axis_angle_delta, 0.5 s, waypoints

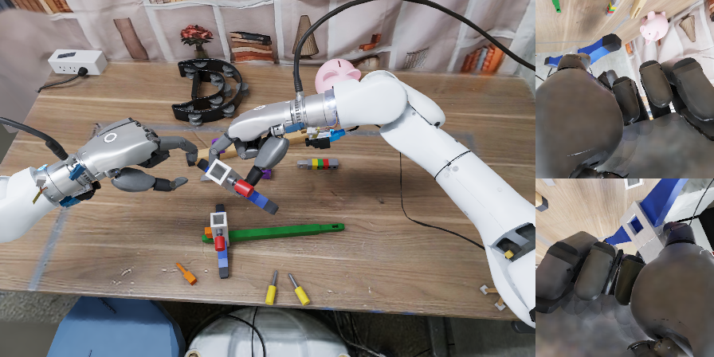R 447 72 242, -52 36 -78, -55 -84 -2, 30, tips -38 -145 234, -37 -186 234, -9 -140 134, 11 -142 126, 27 -153 114. L 469 154 243, 15 -67 -73, 80 -35 49, 31, tips -40 149 228, -40 187 228, -13 148 138, 9 151 137, 24 157 119. Camera 111 -3 786, 53 2 -85, 3 -100 0

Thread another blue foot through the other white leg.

right position: 3.4 -12.5 -4.0; rotation: 0.47 0.33 -0.82 32.5; gripper: 0.0; thumb: 0.0 0.0 0.0; index: 0.0 0.0 0.0; little: 0.0 0.0 0.0
left position: 0.0 0.0 0.0; gripper: 3.3; thumb: 0.0 0.1 0.0; index: 0.0 -0.1 0.0
